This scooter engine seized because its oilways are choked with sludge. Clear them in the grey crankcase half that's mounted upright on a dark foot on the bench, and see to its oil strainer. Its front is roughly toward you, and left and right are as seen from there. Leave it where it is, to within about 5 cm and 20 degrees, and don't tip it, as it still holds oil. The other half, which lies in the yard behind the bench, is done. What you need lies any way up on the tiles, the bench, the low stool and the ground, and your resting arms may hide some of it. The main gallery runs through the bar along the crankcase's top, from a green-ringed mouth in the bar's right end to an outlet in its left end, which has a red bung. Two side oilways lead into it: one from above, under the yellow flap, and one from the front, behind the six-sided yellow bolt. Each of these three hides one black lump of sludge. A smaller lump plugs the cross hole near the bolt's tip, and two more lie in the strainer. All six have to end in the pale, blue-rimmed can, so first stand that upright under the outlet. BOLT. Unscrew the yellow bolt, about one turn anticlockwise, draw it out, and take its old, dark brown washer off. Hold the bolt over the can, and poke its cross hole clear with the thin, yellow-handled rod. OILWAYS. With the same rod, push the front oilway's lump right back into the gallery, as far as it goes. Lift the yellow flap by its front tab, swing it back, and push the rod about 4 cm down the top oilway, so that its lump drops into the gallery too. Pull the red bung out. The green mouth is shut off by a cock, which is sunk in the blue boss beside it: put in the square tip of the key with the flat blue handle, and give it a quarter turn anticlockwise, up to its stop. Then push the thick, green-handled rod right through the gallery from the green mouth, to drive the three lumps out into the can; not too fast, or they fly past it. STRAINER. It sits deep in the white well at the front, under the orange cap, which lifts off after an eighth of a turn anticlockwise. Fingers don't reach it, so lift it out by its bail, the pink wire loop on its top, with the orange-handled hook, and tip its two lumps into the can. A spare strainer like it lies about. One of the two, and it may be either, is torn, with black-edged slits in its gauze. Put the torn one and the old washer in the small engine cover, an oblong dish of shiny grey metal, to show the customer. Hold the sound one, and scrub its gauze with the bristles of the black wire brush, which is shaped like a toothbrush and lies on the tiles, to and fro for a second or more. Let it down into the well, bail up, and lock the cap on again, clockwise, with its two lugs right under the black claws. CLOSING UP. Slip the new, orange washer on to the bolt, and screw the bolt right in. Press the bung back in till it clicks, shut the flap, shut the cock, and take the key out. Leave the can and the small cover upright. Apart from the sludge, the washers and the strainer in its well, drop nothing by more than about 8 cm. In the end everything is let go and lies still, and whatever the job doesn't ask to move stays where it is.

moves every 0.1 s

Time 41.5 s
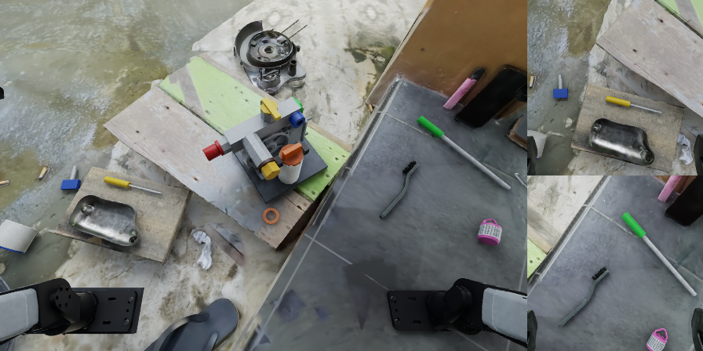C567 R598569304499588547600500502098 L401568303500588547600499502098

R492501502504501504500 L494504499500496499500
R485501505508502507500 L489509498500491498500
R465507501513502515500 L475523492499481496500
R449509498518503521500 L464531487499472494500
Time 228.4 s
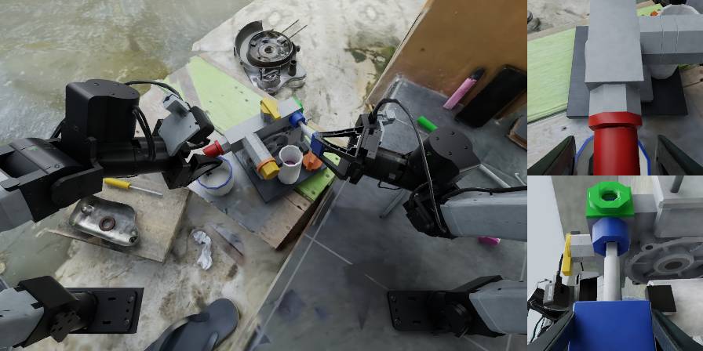C567 R525605307408506539505600497046 L476608303567563540551500414050

hold
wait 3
R499499500
R499499501
R498498503
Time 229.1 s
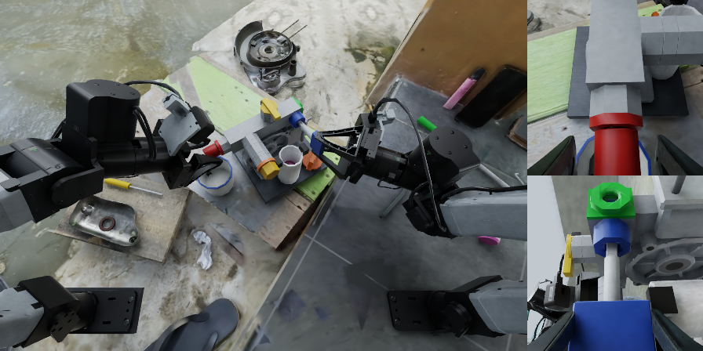C567 R525605307408505539504600497046 L476608303567563540552500414050

R497499504
R497500505
R497500505
R497500505
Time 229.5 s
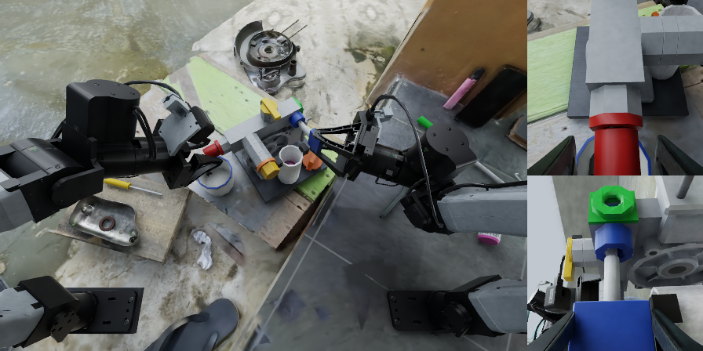C567 R524605308408505539504600497046 L476608303567563540552500414050

R497500505
R496501506
R496501506
R496501507
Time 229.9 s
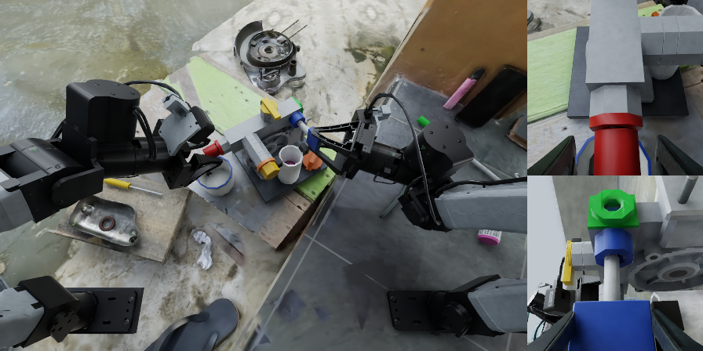C567 R523605309408505539504600497046 L476608303567563540552500414050

R500500500
hold
R501500500
R501500499
hold
R501498500498500504490
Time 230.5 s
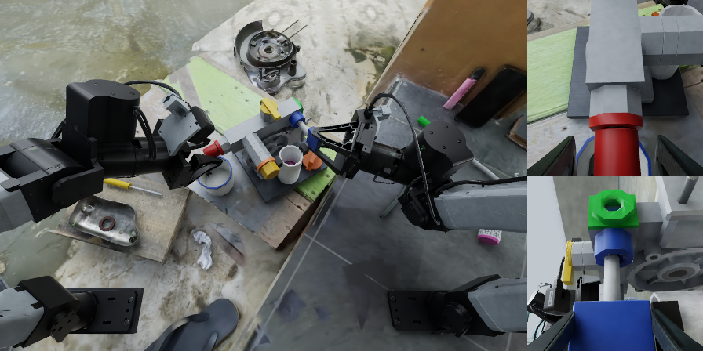C567 R524605309408505539504600497046 L476608303567563540552500414050

R500496501496500508490
R500501502495500508490
R499505503494501506490
R499507502498501498490
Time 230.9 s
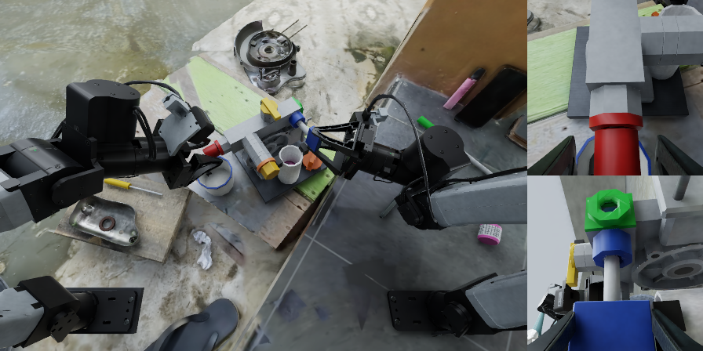C567 R524605309407500538497600492045 L476608303567563540552500414050

R498509501501501490490
R498505501505501486490
R499501502509501484490
R500499502506500492490
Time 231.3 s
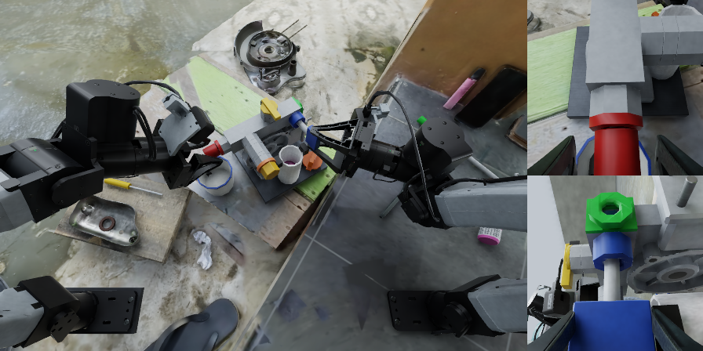C567 R523605310408507538506600496046 L476608303567563540552500414050

R501497501503500500490
R500499501499500505490
R500501501496501508490
R500500500498500505490
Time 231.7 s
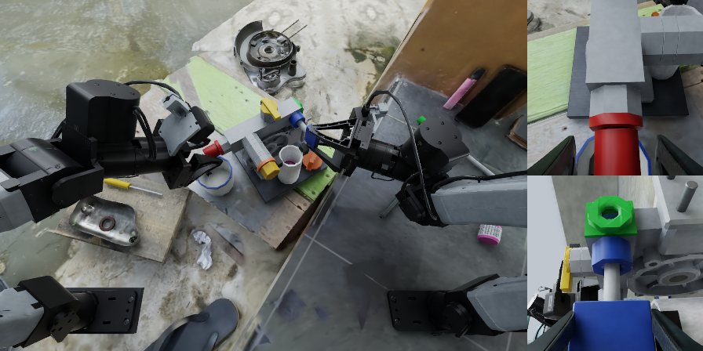C567 R523605311408505538503600496046 L476608303567563540552500414050

R500499499500500501490
R501499498
R501499498
R501499498
R501500498
R501499498
R501499498
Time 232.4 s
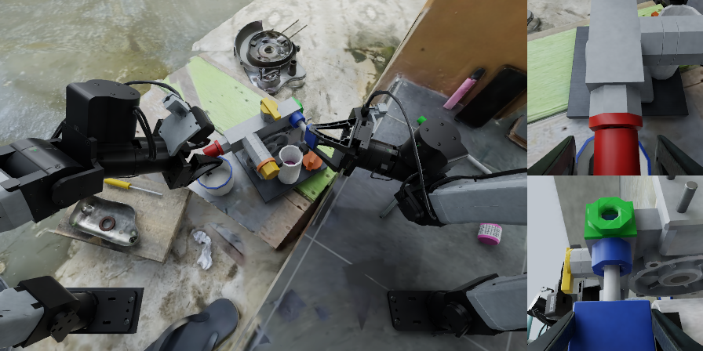C567 R523605311408504538502600495046 L476608303567563540551500414050

R501500498
R501500498
hold
hold
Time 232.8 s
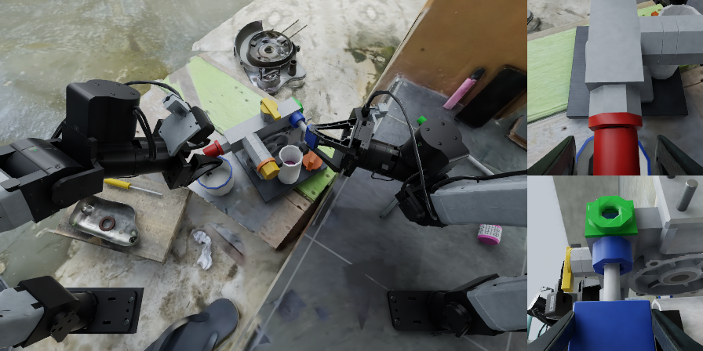C567 R523605311408504538503600495046 L476608303567563540551500414050

hold
hold
hold
R500500500504500493490
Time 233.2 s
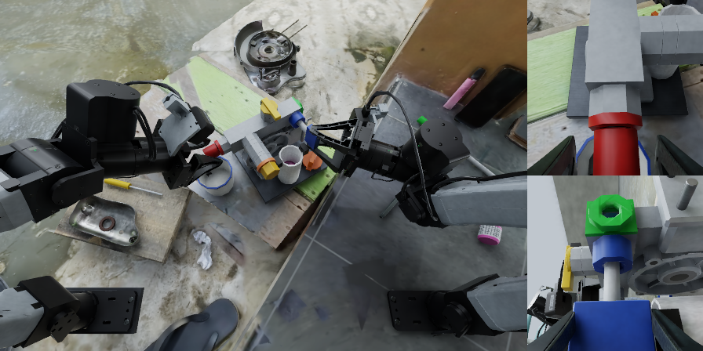C567 R523605310408505538504600496046 L476608303567563540551500414050

R499500500507500487490
R499500501510500481490
R498501503512500478490
R497501504514499477490
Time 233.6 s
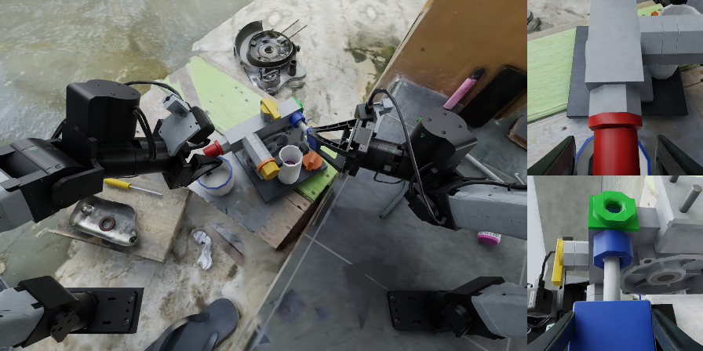C567 R523605309410517539520598505046 L476608303567563540551500414050

R498501504515499476490
R498501504515499476490
R498501505515499476490
R498501505514500476490
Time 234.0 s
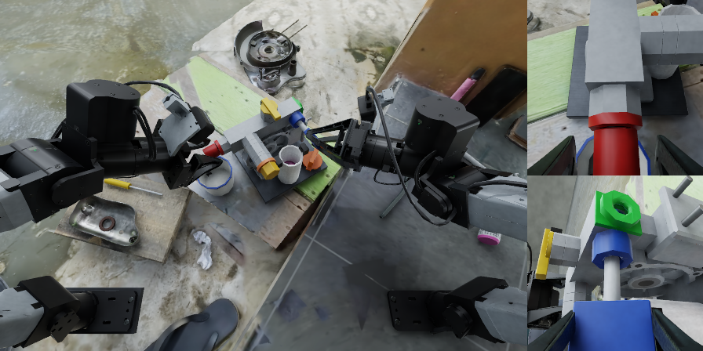C567 R523605309415531542541589518046 L476608303567563540551500414050

R497501505514500475490
R498501505514500475490
R499501505514500475490
R500501504514500476490
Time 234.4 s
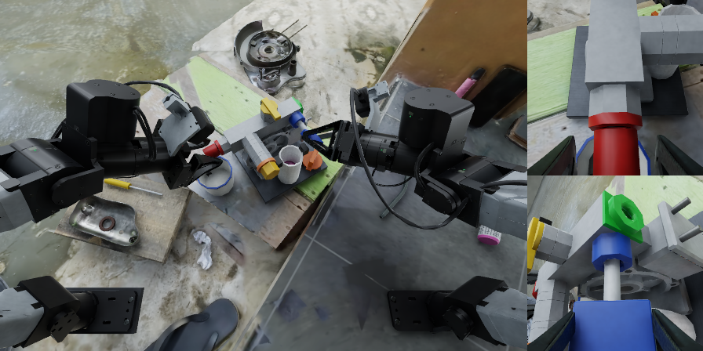C567 R523605310423543547560574530046 L476608303567563540551500414050

R500501504514500476490
R500501504514500476490
R500501505513500475490
R500500505513500475490
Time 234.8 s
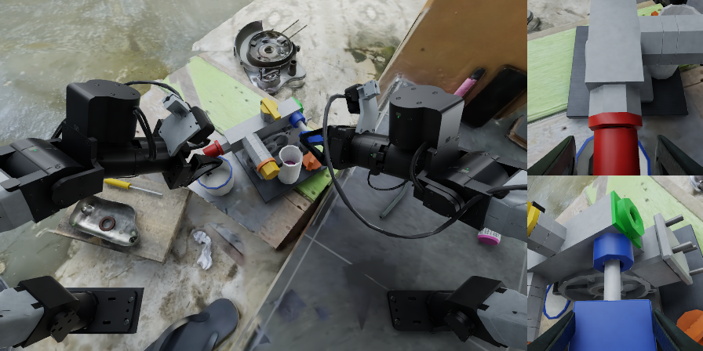C567 R522605310434553554575552540046 L476608303567563540551500414050

R500501504513500475490
R500501504513500476490
R500500504513500476490
R501500504513501476490
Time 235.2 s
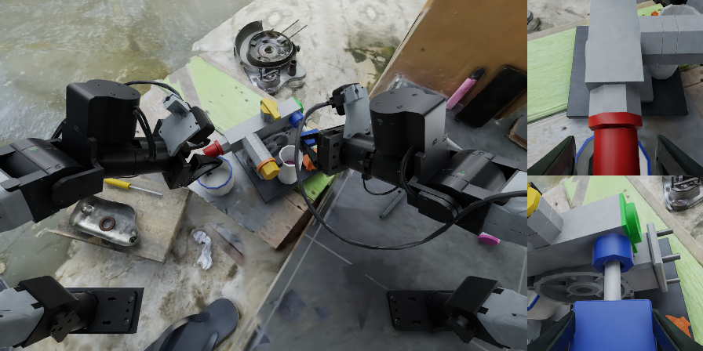C567 R522605310447559562584527546046 L476608303567563540551500414050

R501500505513501476490
R501500505513501476490
R500500505512501476490
R500500504510501479490
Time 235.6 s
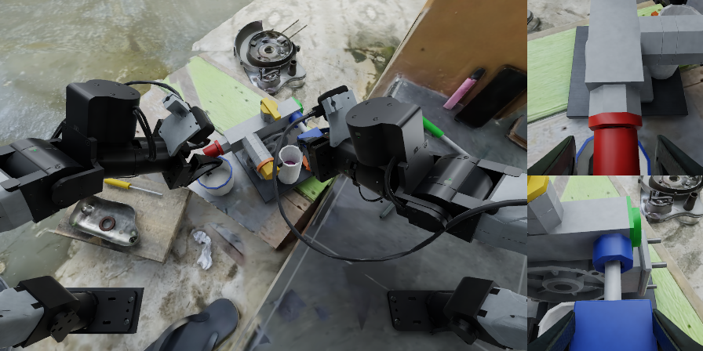C567 R522606310461560570587501549046 L476608303567563540551500414050

R500500504509501483490
R500500504507501486490
R499500504507501486490
R499500504507501487490
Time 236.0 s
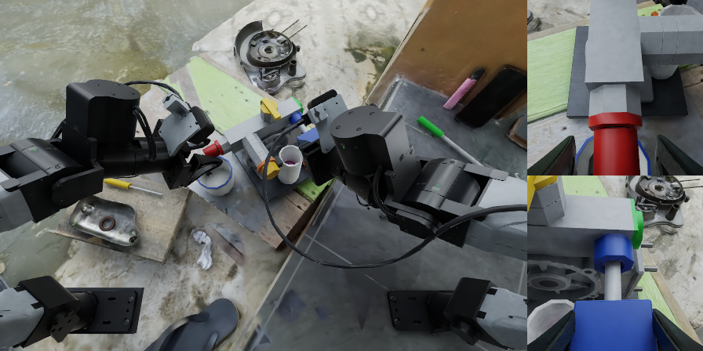C567 R522606310468559574586485549046 L476608303567563540551500414050

R499500504507501487490
R500500500500500500490
R500500500500500500490
hold
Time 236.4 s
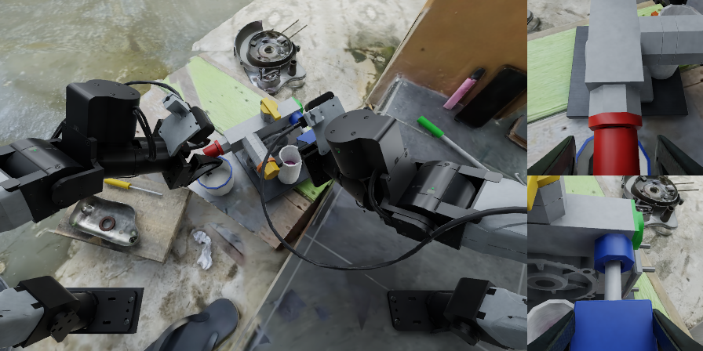C567 R522606310470558575586482548046 L476608303567563540551500414050

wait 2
R499500501499500502490
R498500502498500504490
R497500503497500505490
R495500504496499507490
R496500504497500506490
R495500504497500505490
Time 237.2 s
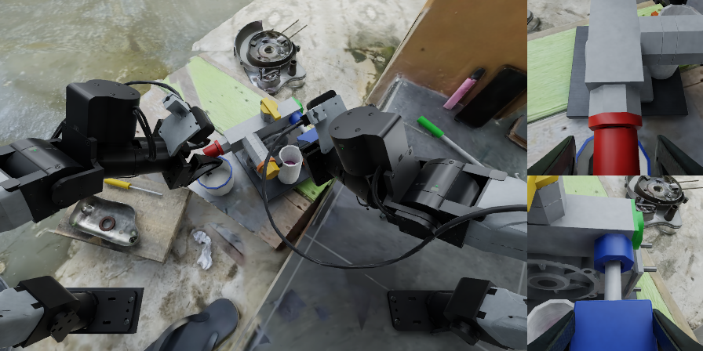C567 R522606310468559574586485549046 L476608303567563540551500414050

R495500503498500504490
R496500504498501504490
R495500504498501504519 L499500500500500500460
R495500504498501504519 L500500500500500500460
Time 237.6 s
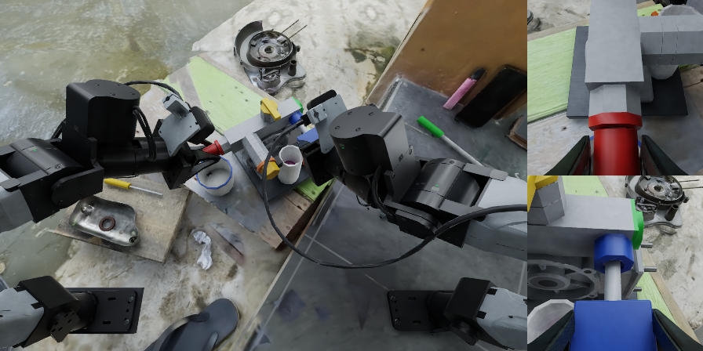C567 R522606310467559574586486549055 L476608303567563540551500414027

R495500504499501503518 L500500500500500500469
R497500504499501503500 L499500501500500500478
R498500504 L500500501500500500478
R498499503 L500500501500500500478
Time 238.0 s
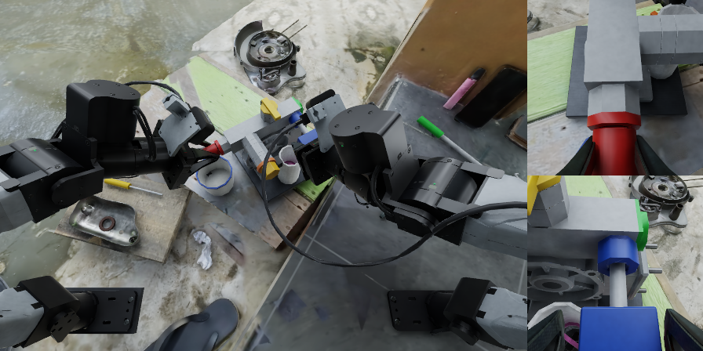C567 R521606310466559573586488550064 L476608303567563540551499414023

R498498502
R499498501
hold
hold
